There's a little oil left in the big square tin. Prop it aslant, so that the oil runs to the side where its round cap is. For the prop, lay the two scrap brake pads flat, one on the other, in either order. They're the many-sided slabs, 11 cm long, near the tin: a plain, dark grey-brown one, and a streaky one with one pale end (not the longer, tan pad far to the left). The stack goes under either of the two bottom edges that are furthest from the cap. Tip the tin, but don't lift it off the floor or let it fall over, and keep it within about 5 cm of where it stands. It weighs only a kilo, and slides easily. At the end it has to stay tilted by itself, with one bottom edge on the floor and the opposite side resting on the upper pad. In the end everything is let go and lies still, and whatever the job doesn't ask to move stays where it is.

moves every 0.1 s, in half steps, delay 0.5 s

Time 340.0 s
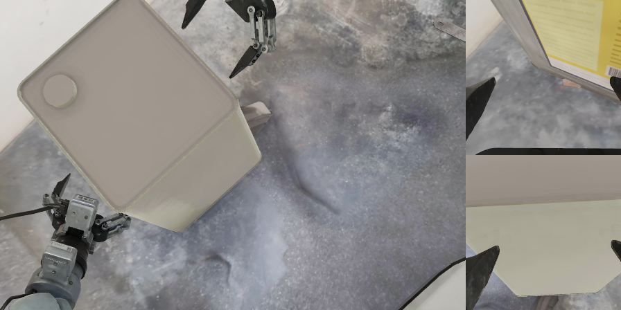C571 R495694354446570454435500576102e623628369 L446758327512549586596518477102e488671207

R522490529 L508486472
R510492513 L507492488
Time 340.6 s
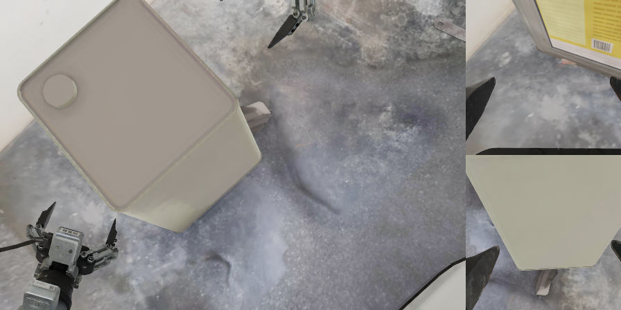C571 R508693364446571453435501576102e632624369 L444753313512549586596518477102e488668194

R496494502
R496496502
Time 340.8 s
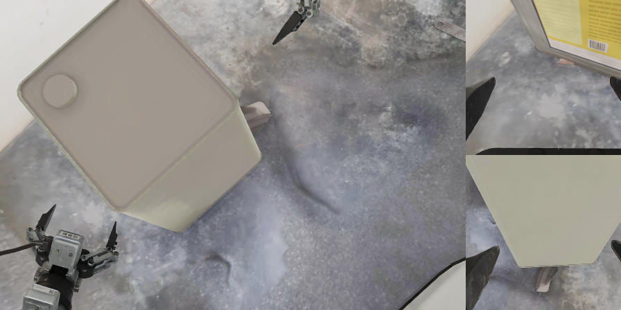C571 R509693365446571454435501576102e632624369 L444752313512549586596518477102e488668193

hold
hold
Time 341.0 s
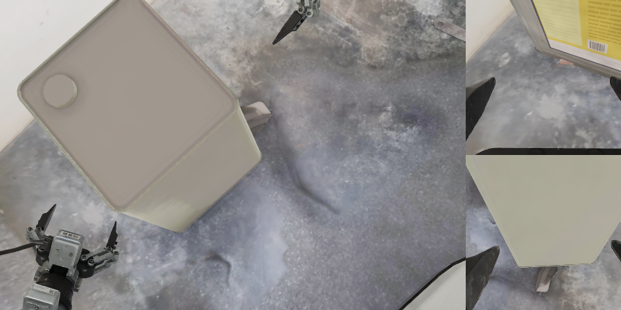C571 R509693365446571454435501576102e632624369 L444753313512549586596518477102e488668193

hold
hold
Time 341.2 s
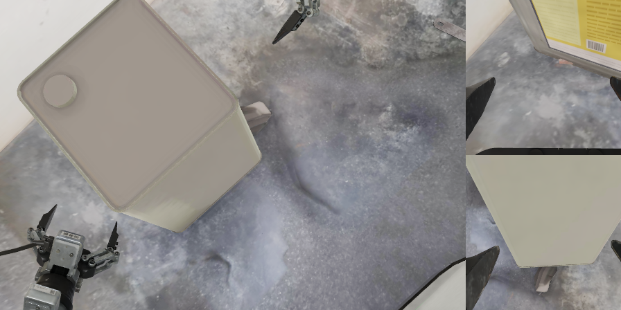C571 R508692365446571454435501576102e632624369 L444753313512549586596518477102e488668193

hold
hold
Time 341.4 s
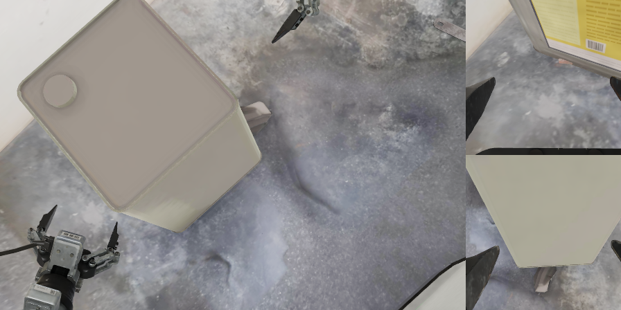C571 R508692366446571454435500576102e632624369 L444753313512549586596518477102e488668193

hold
hold
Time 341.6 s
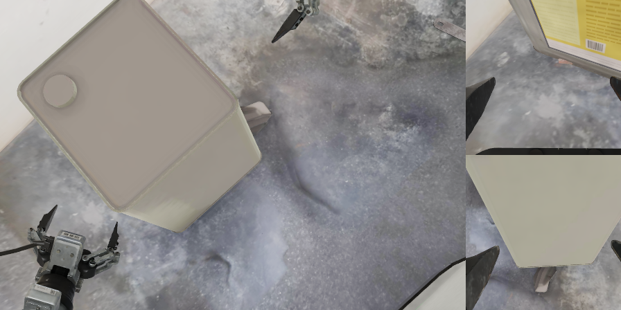C571 R508692366446570454435500576102e632624369 L444753313512549586596518477102e488668193

hold
hold
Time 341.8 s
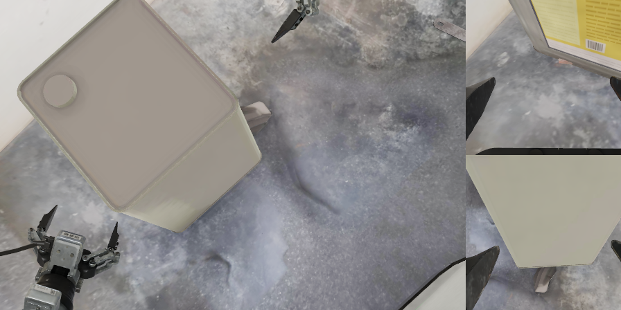C571 R508692366446570454435500576102e632624369 L444753313512549586596518477102e488668193

hold
hold
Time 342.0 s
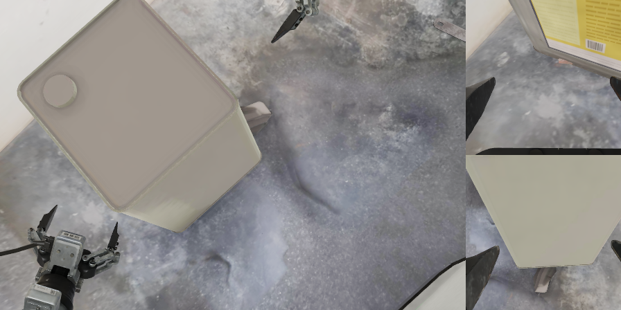C571 R508692365446570454435500576102e632624369 L444753313512549586596518477102e488668193

hold
hold
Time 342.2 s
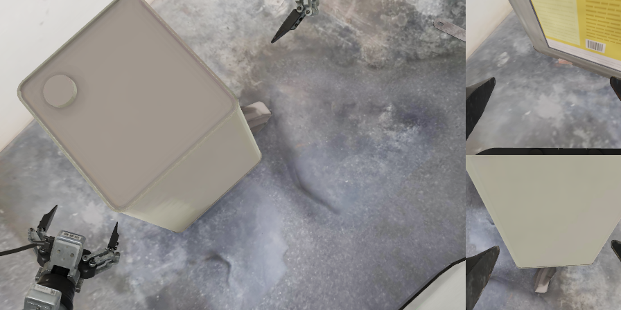C571 R508692366446570454435500576102e632624369 L444753313512549586596518477102e488668193

done
